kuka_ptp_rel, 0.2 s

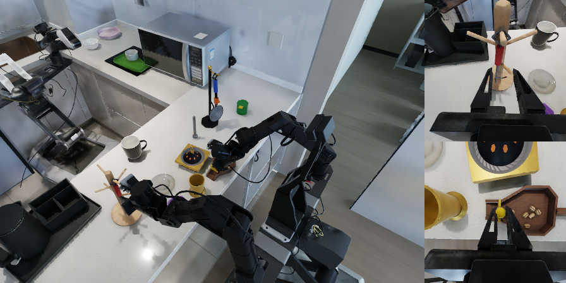R joints 51 136 -108 35 -25 45, 372 21 74, 56 4 -82, 0 -100 -5, 14. L joints 12 103 -60 -22 -13 7, 470 402 220, 91 0 -41, -2 -100 -5, 35. Camera -49 611 996, 41 -55 -73, -80 -60 1

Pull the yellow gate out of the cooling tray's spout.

R: PTP_REL {A1 0.02, A2 -0.17, A3 -1.53, A4 1.74, A5 0.01, A6 0.03}
R: GRIP(0.0)
L: PTP_REL {A1 0.10, A2 0.06, A3 -0.47, A4 0.77, A5 -0.37, A6 0.09}
L: GRIP(36.2)
